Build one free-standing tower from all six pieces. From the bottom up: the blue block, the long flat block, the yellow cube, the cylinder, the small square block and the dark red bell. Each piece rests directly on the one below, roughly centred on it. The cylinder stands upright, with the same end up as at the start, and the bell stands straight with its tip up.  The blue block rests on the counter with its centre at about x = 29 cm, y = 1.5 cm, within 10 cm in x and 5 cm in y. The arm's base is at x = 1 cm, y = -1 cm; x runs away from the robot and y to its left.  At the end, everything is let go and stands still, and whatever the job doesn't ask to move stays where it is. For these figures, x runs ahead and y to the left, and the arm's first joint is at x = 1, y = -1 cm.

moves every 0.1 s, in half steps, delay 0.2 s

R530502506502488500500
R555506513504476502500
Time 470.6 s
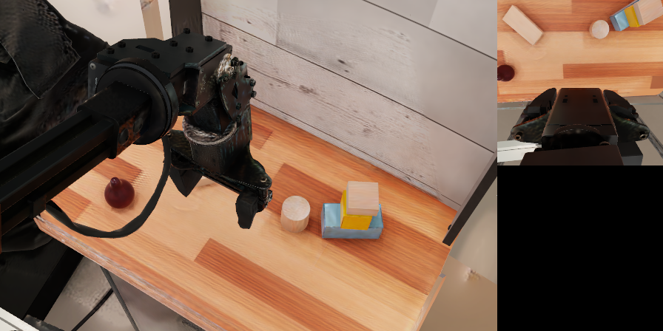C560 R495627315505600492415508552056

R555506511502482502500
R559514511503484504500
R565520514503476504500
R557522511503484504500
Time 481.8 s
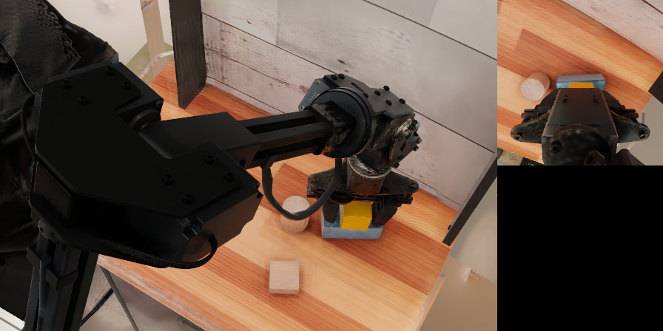C560 R527649323500600500400500507027

R500502502502500498492
R498504500502500500492
R500480500
R500458500
R501462488500514498490
R502472472500530498490
R503488462502538500490
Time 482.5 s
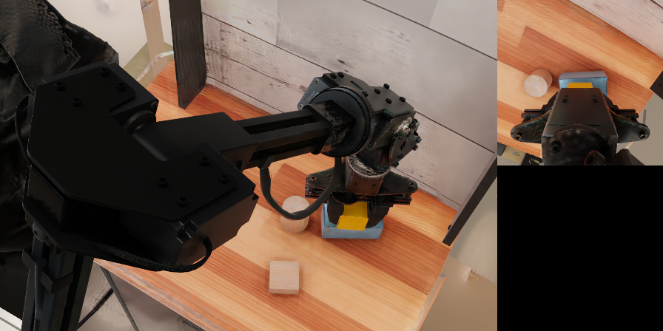C560 R527646322500600500400500508027

R502496456500536500490
R501502458500538500490
R503504462502538498490
R503510462502536498490
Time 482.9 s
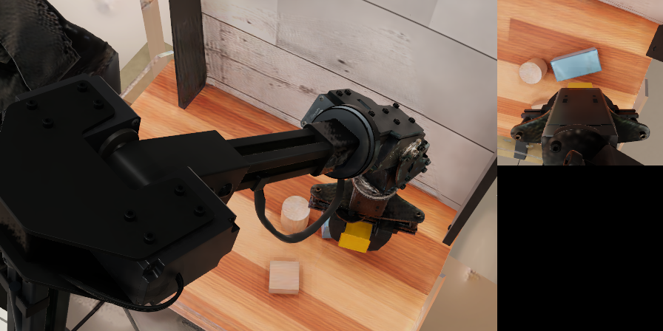C560 R527646314498600498406499534027

R502512464502538498490
R503506478502524498490
R504506484502520498490
R502508486502524496490
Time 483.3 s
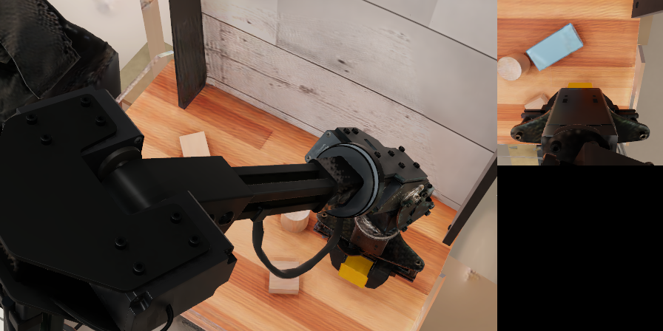C560 R527649307498600498415499553027

R500512482502524498490
R501506488500514500490
R503506494500514500490
R502510496502516498490
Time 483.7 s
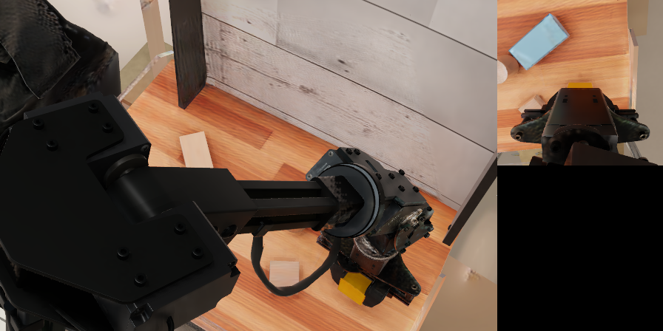C560 R527651304499600499422500563027

R502512498502516498490
R499514494500516500490
R499514496500516500490
R498512498502512500490
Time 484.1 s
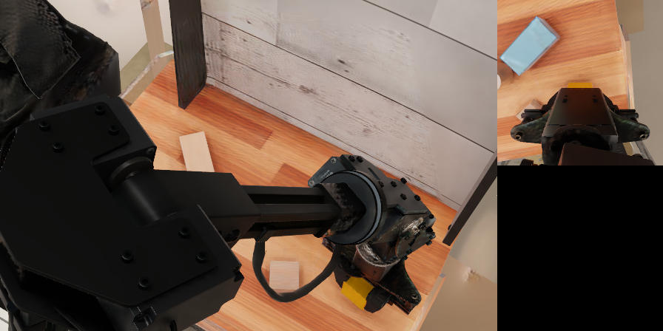C560 R528652304501600500429501570027

R500506500
hold
hold
hold
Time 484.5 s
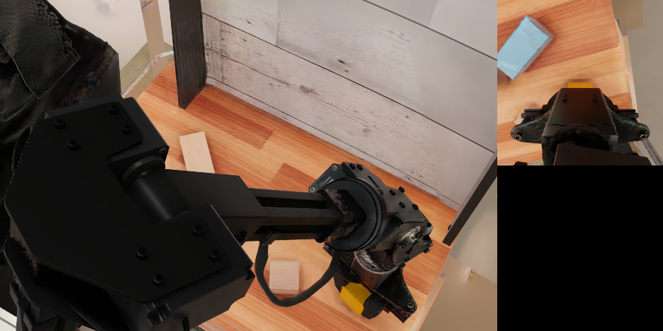C560 R528654303501600500431501573027

R500508500500500500490
R500514500
R498514500
R498510500
R498506500500498502517
R500504500500498500517
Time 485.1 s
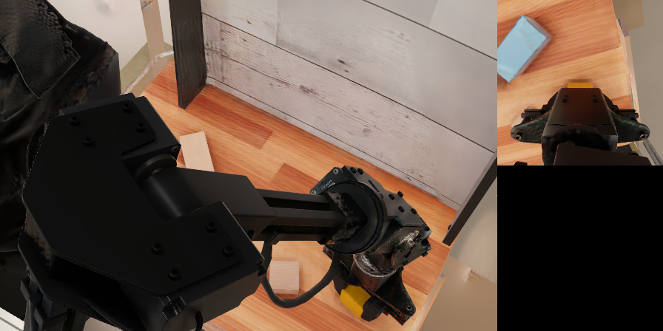C560 R528656303501600500432501573027

R500502500500500500512
hold
hold
hold
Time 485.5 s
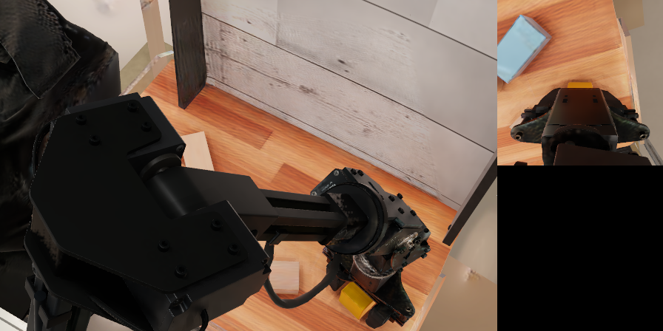C560 R528656303501600499432501573043

hold
R498470500500500500509
R500440500500500500509
R499438510502514500505
R501448520502528498500
R500462532500534498500
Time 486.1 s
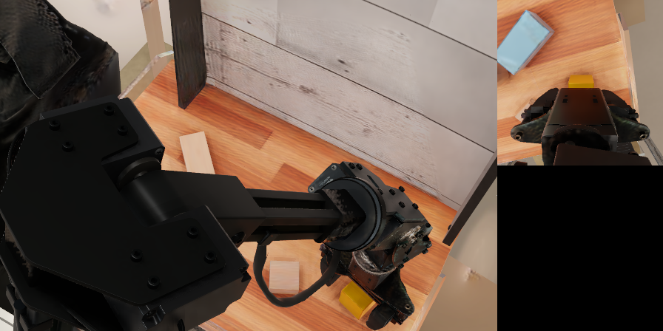C560 R527650303499600499434500575051

R499472540500532498500
R494480546500530500500
R494484548500530500500
R494490548500530500500
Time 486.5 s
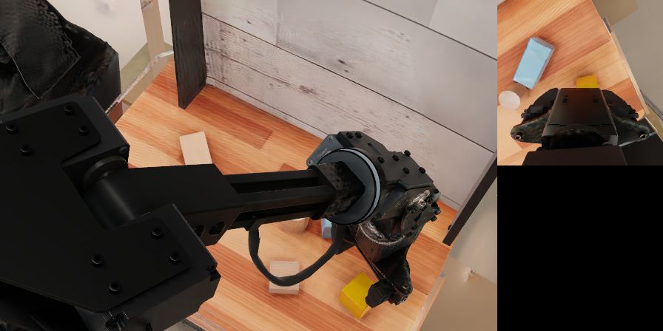C560 R527645309500600499457500591051

R492496545500530500500
R492500529500516502500
R493504525498514502500
R495504528498520502500
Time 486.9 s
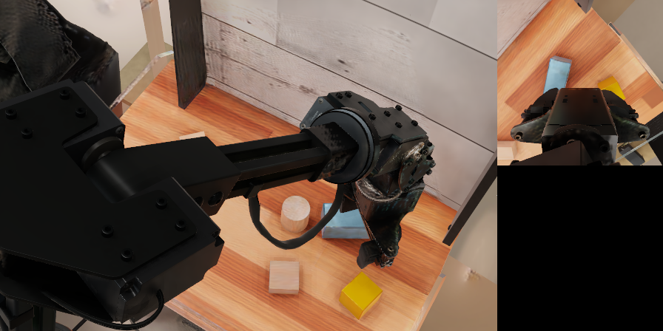C560 R527644317501600500476500597051

R493506527500518502500
R492504519500510502500
R494504513498508502500
R497508512498510502500
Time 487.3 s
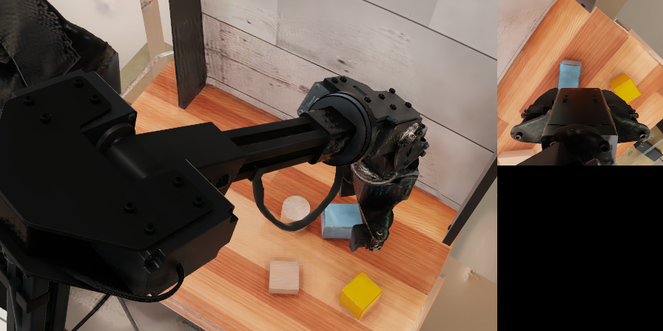C560 R527645320501600500488500599051

R496512514500512502500
R494512513500512500500
R496510514498512500500
R497506512500508500500
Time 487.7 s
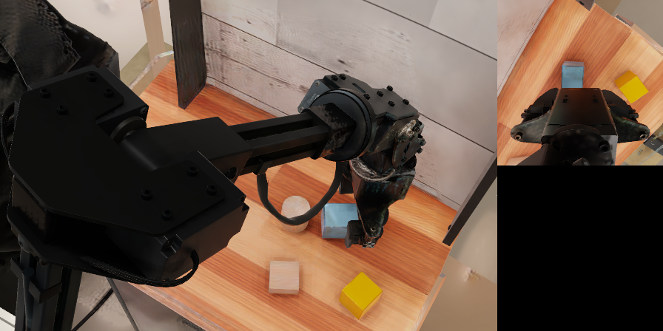C560 R526647322500600499497501600051

R497502508
R499498506
R499498506
R499498506
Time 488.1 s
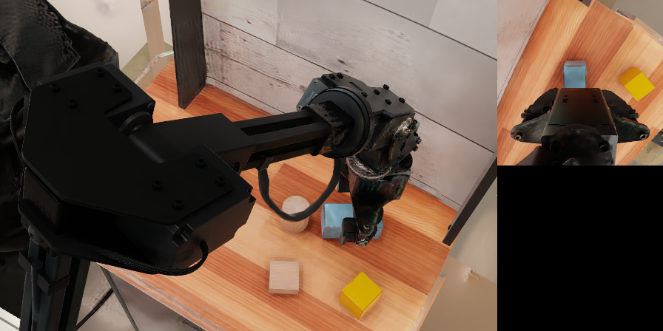C560 R526648323499600499501501600051

R499498506
R498500504
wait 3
R500514502
R500526502
R500538498
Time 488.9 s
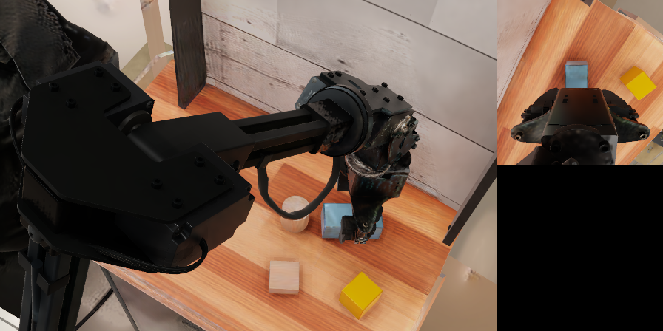C560 R526648324500600499501501600051

R496544498
R496536498
R498526498
R496514498500500500468
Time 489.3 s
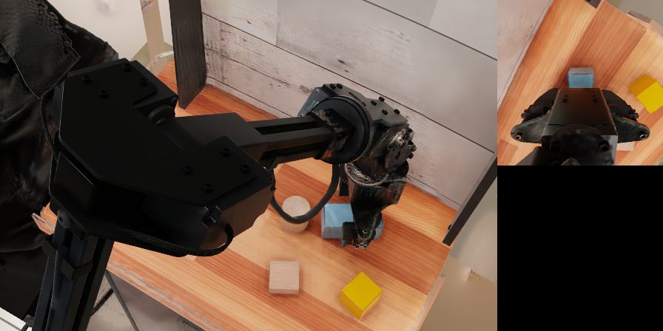C560 R527655324501600500500500600051

R496506498500500500468
R496502498500500502480
R496502498500500502492
R496502498500500502492
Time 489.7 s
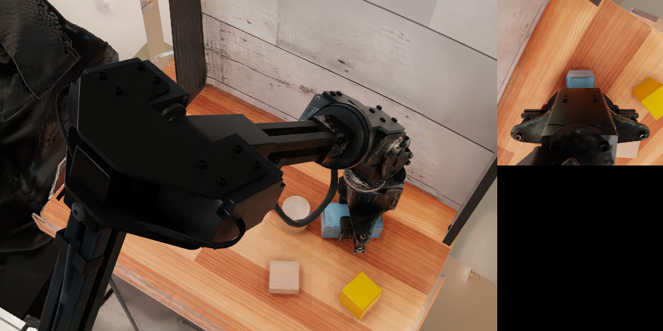C560 R527656324501600500500500600028

R498502498500500502492
R496480498
R498458498
R492442497498486502490
R492430501502470498490
R478436501502464498490
R464444501502462498490
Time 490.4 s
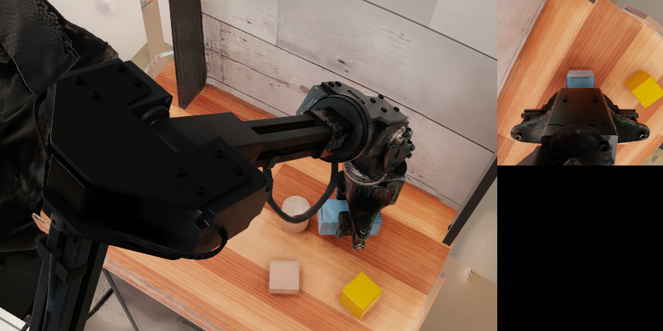C560 R526649324500600499492501600028

R448462499500462498490
R440474498500462498490
R436486500500460500490
R437494502500460498490
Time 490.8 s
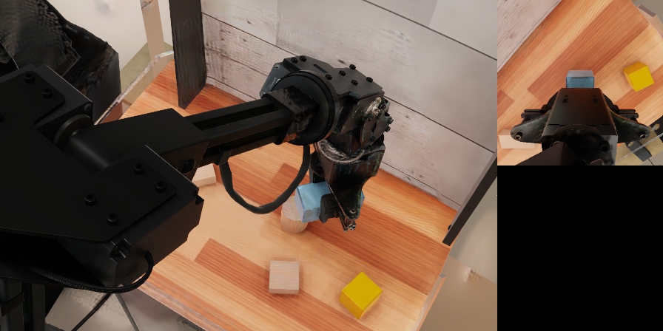C560 R516642323500600499469501595028

R439504500502460498490
R437508502502458498490
R441512501500460498490
R443518503502460498490
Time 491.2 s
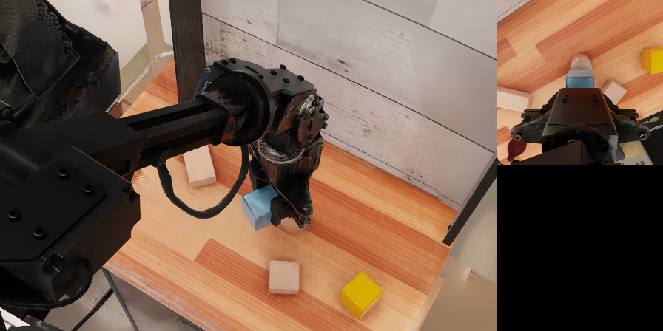C560 R504644322499600498445501583028

R466510502502474498490
R469510502502478498490
R469514502502476498490
R468516500500474500490
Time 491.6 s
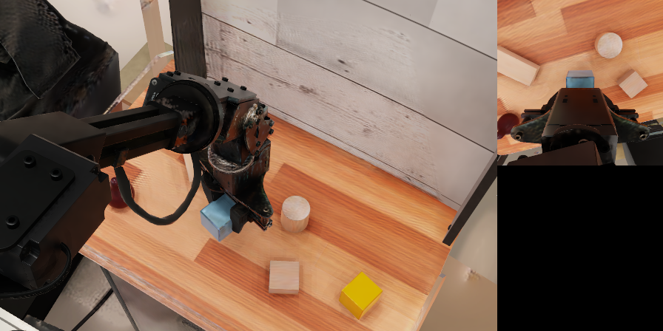C560 R496647323500600499430501572028

R480510501500484500490
R488510500500488500490
R490514501502486500490
R488516500502486500490
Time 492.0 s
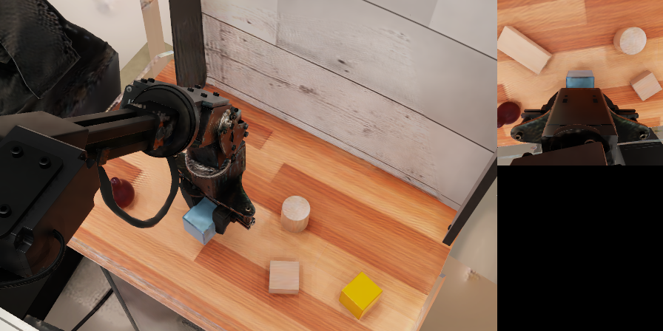C560 R492649323500600499423501563028

R490514501500488500490
R490512501500488500490
R490512501500488500490
R492514501500488500490
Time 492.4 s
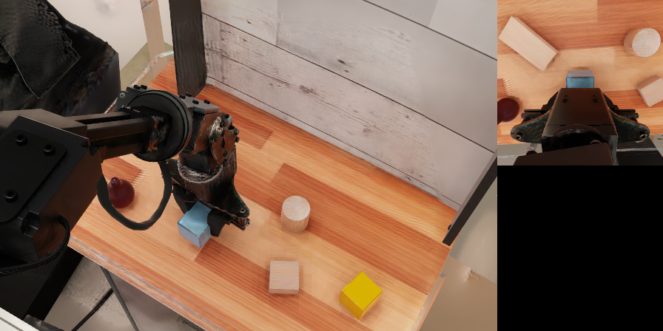C560 R490651323501600500418501557028

R494510501500492500490
R496504500
hold
hold
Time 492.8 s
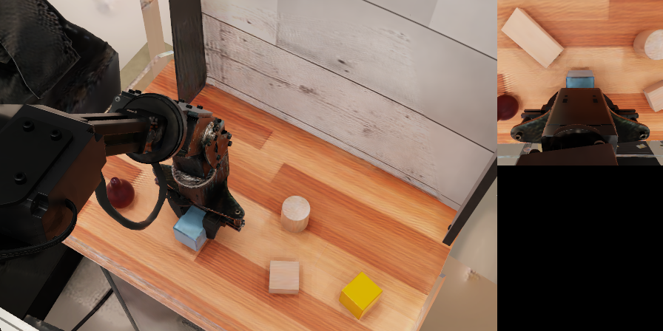C560 R488654323501600500415501553028

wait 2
R500508500
R500516500
R500516500
R500512498
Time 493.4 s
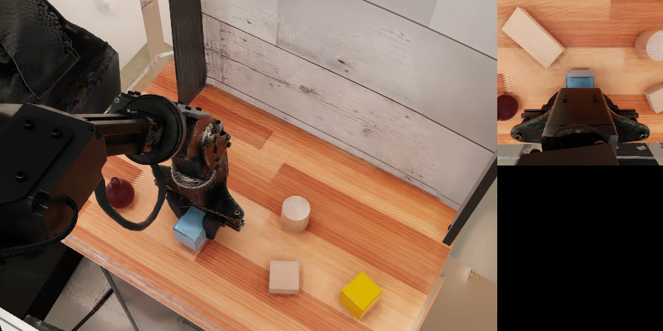C560 R488655323501600501415501552028

R498504500500500500516
R500502502500500500516
R500500500500500500512
hold
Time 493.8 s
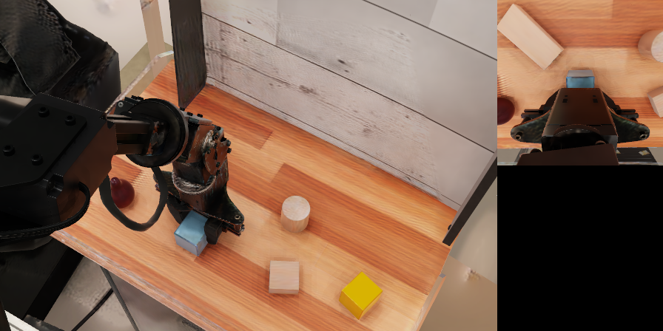C560 R488656323501600500414501552041

hold
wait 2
R500470500500500500509
R500442500500500500509
R501436508502486500505
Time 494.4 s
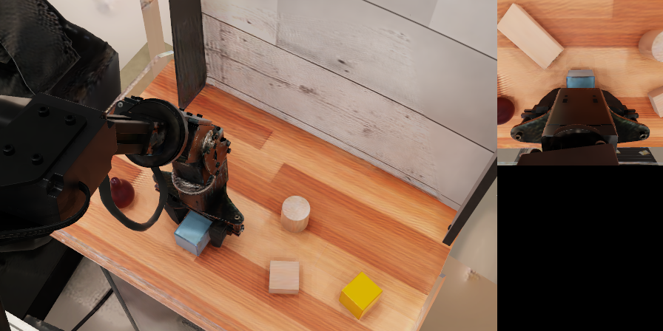C560 R488656322501600499414501552046

R502446518504470499500
R500464530502462498500
R497474538500462498500
R497486544500462500500
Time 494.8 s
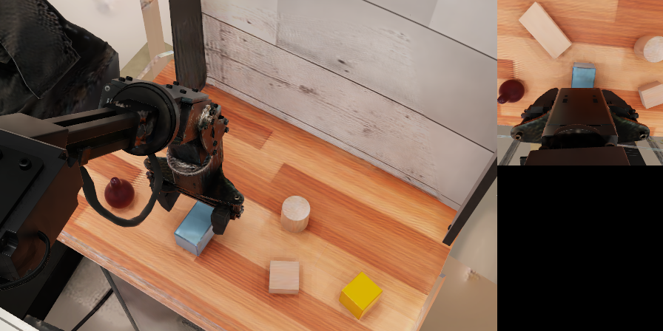C560 R488647324500600499407500537051

R495496542498462500500
R495508538496462500500
R495510538498462500500
R497508522498478500500
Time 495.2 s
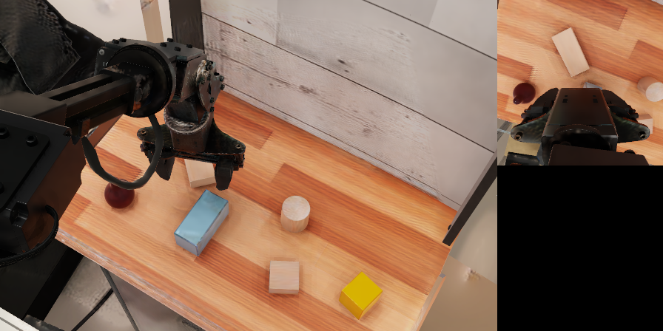C560 R487645333501600501401501511051

R498508518496482500500
R498510520496476500500
R497510522498476500500
R499508512498486500500
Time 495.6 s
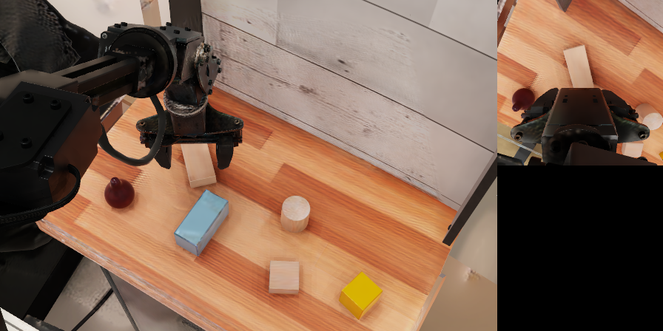C560 R487646338501600501400501494051

R501506510498488500500
R501510508498486500500
R501512508498486500500
R499512508498486500500
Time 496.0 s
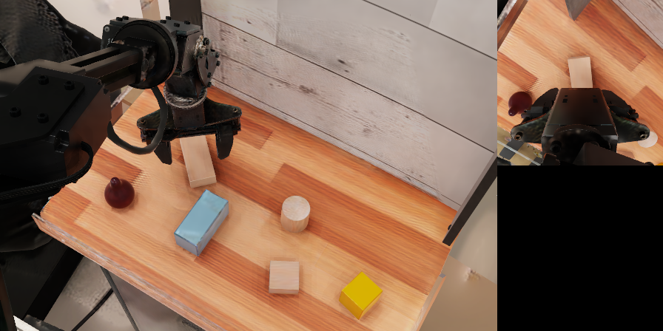C560 R487648340501600501401501485051

R501510510500486500500
R501508510500490500500
R501504506
hold
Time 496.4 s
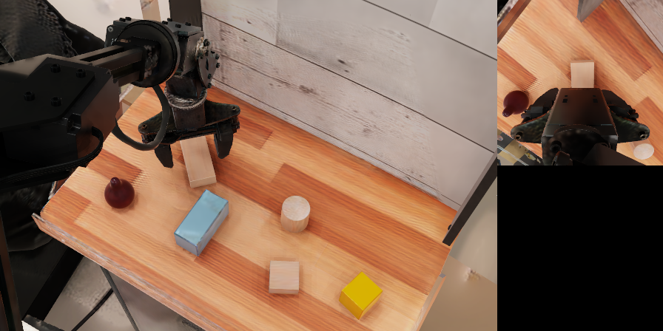C560 R486651341500600499403500476051

R501498504
R501498504
R501498504
R501498504
hold
